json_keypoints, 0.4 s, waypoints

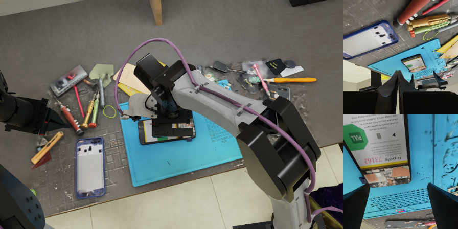R 331 -34 35, 7 2 -100, 99 -11 7, 84. L 323 268 115, 8 -27 -96, 93 -34 17, 0. Camera 50 38 809, 36 -5 -93, -13 -99 0
{"right": {"points": [323.1, -35.7, 154.7, 279.6, -28.4, 31.5, 382.8, -39.5, 38.4]}, "left": {"points": [313.8, 301.0, 230.0, 332.1, 264.9, 116.6, 313.6, 271.6, 113.2]}}

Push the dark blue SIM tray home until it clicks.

{"right": {"points": [310.2, -32.1, 148.7, 260.5, -29.9, 27.6, 365.2, -32.4, 29.9]}, "left": {"points": [312.5, 300.7, 229.9, 332.1, 264.9, 116.6, 313.6, 271.5, 113.1]}}
